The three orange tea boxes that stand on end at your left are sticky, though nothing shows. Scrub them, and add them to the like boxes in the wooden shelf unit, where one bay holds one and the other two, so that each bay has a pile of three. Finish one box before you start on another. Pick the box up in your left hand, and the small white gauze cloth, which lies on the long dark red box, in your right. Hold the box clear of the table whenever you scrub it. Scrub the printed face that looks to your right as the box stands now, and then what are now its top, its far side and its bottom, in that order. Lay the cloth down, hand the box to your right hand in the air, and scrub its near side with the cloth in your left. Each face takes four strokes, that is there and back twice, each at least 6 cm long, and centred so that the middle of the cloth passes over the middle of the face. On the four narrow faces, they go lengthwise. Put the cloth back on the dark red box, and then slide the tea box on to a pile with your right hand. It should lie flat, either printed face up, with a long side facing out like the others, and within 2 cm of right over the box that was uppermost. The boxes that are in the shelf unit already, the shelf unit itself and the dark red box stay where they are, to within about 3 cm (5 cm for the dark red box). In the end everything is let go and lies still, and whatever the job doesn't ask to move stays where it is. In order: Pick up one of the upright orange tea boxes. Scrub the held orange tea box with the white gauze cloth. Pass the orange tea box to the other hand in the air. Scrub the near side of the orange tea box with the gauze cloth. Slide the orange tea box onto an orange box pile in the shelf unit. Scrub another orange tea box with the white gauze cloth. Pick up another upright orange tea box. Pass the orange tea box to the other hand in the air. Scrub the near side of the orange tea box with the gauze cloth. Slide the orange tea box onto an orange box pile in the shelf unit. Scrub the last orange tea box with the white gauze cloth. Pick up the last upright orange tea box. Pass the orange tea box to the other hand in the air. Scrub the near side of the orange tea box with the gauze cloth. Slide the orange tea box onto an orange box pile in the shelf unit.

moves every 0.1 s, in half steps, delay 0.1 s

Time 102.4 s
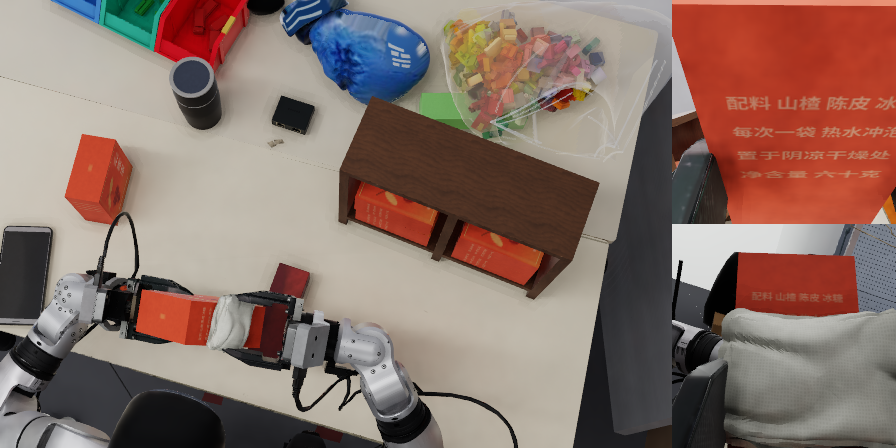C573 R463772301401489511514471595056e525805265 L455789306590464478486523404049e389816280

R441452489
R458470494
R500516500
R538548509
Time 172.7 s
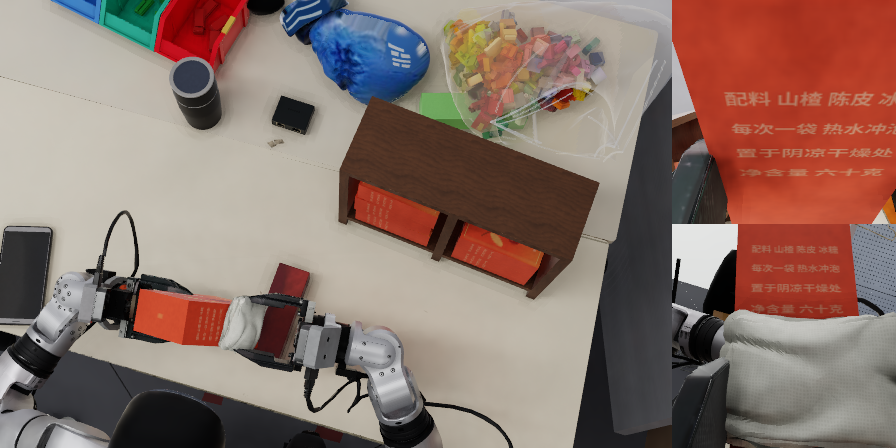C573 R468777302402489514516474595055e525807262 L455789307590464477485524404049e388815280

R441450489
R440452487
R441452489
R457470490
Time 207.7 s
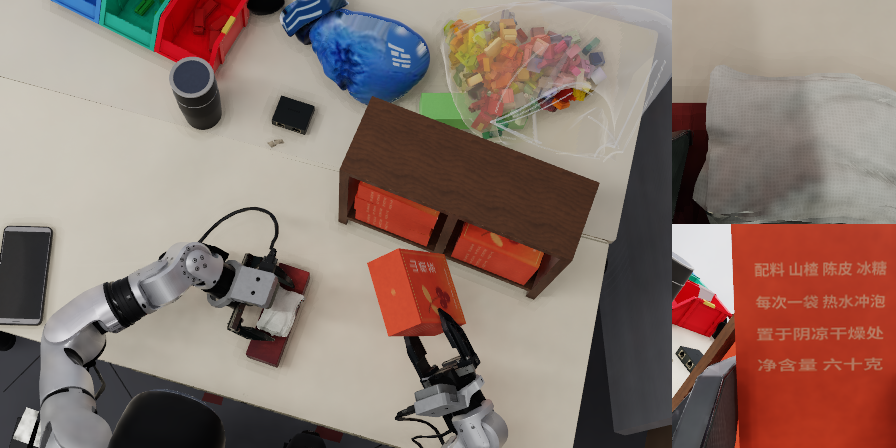C573 R529801310453478585573436524049e520821240 L482840318570567476468499405081e413809304

R545508501497532462490 L498506500
R545508499497532462490 L500504500
R545510499497532462490
R542508498497530462490
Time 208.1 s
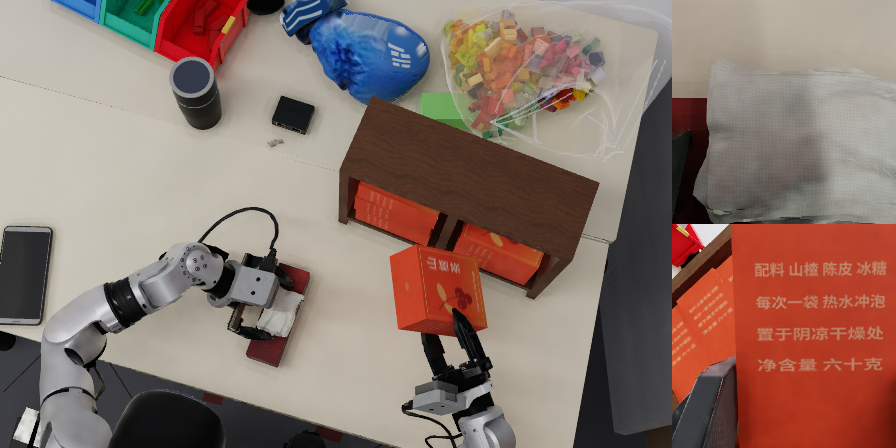C573 R535803311463489592560421514049e521820239 L482841318570568476469499405081e413809304

R540506496497530462490
R538504497496530460490
R534500497498528460490
R532498498498528460490
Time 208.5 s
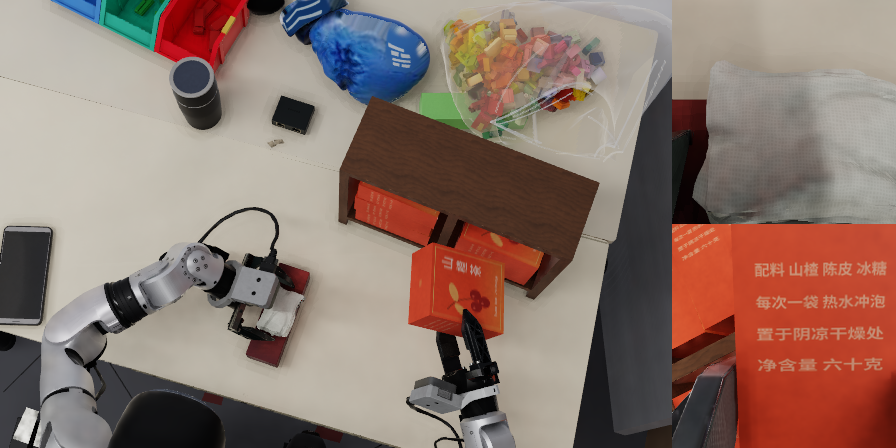C573 R540805312476499597542410509049e521820238 L482841318570568476469499405081e413809304

R532500496498528460490
R530500496500528457490
R530498496500528459490
R526496499500526459490
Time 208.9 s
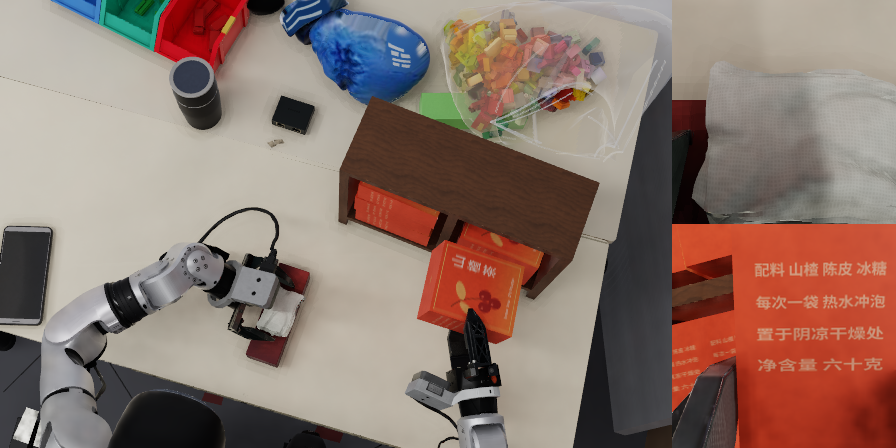C573 R544806312490504599520402506049e520821238 L482841318570568476469499405081e413809304

R526496499500524459490
R522496498501518473490
R518494497502510487490
R511492496504506497490
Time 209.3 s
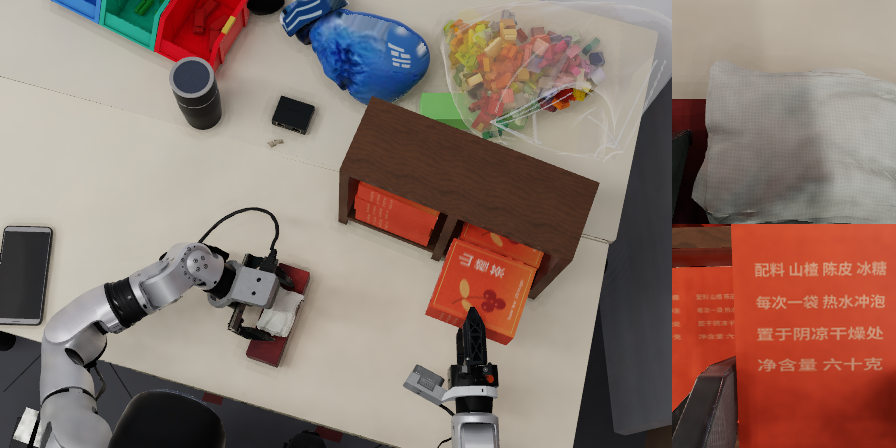C573 R546806312499506600503400506049e519822238 L482841318570568476469499405081e413809304

R511490496
R511490494
R511490494
R509492496
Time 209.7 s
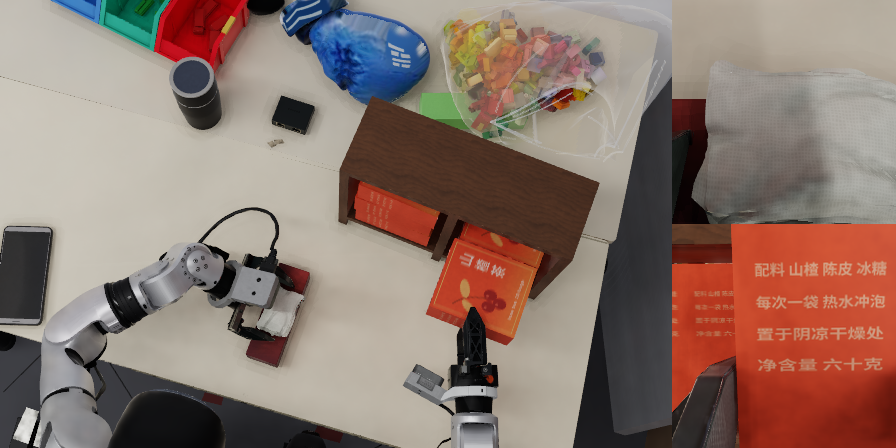C573 R546805312500505600503400505049e519822238 L482841318570568476469499405081e413809304

R506496497
hold
hold
hold
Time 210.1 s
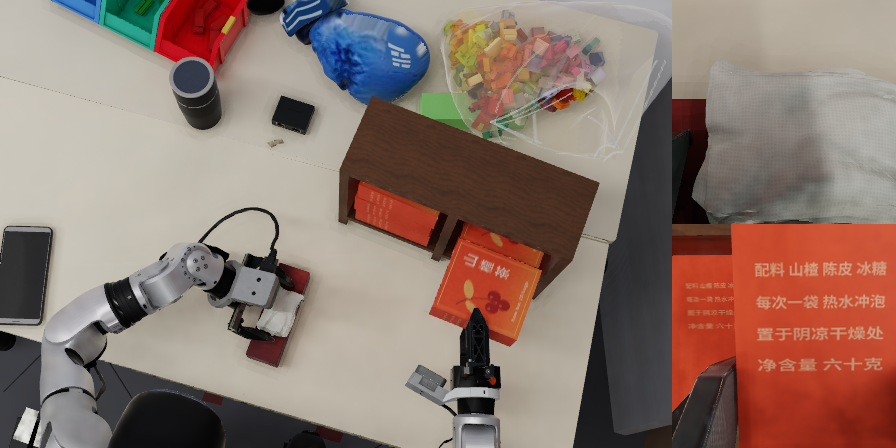C573 R547805312501504600502400504049e519821238 L482841318570568476469499405081e412809304

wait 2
R512500528 L485482505502498498500
R521502557 L469464508502494498500
R524508569 L463454509499494496500
R523520565494500499490 L454454507497486493500
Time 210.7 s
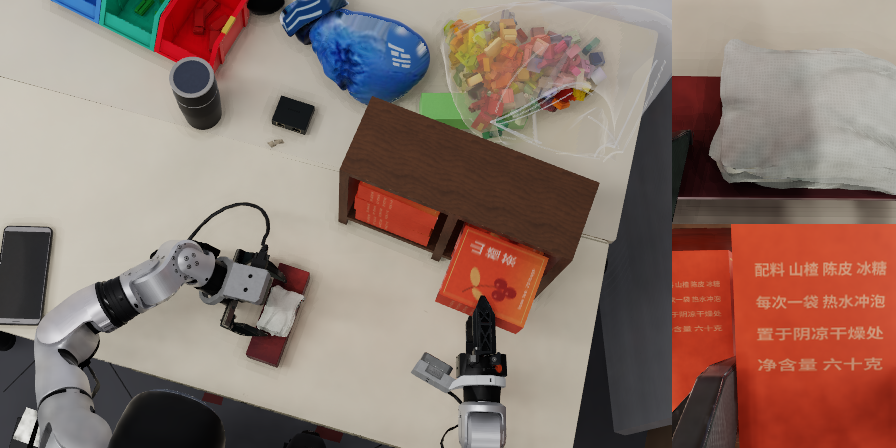C573 R550803319501502600503400502049e522819243 L478837320570568479472500404081e408808303

R522520563494500499490 L442456507498478488500
R520518561 L434456509499472486500
R516520550 L437458510501472484500
R510520539 L433464513500470482500
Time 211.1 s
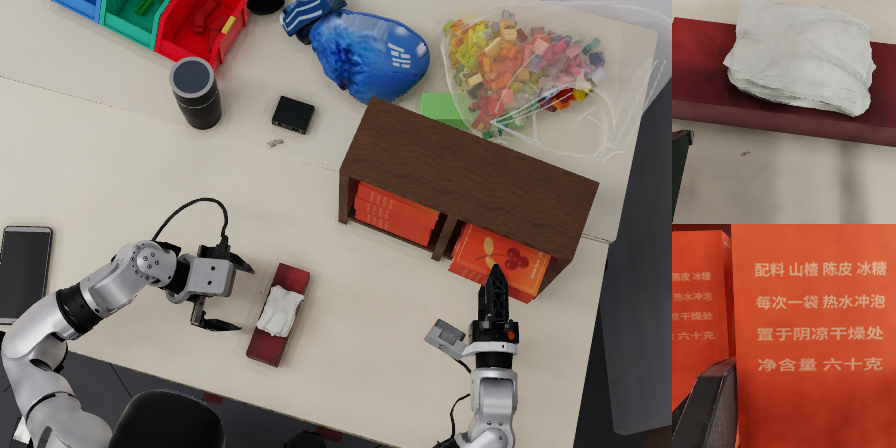C573 R554805328502503600504400503049e524815250 L468832321576564488485499401081e399806299

R506514529 L438470514501474484500
R503512526 L439472520504470481500
R502510522 L436476525504466479500
R499508515 L445486531504460477500
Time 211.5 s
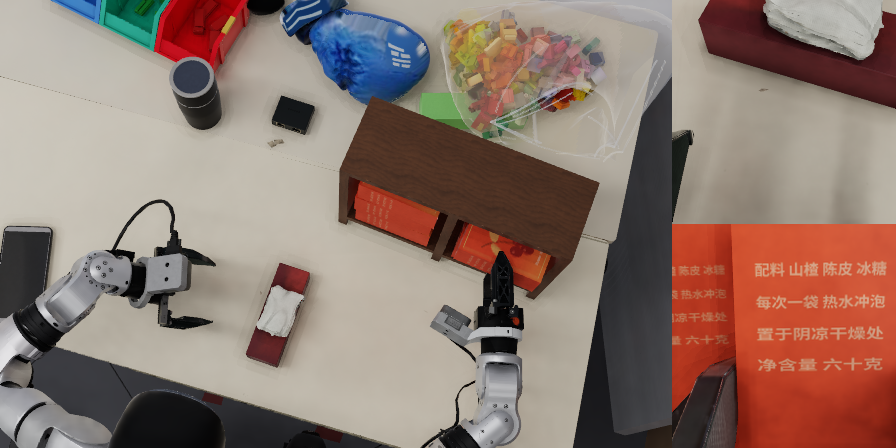C573 R556807332503504600504400504049e526812255 L455830324581559502504497400081e389806290

R496506509 L465486538508458476500
R493504507497498496522 L487486527507474482500
R493502507497498496522 L496488513506488491500
R493502505497498496519 L503488506503498495500
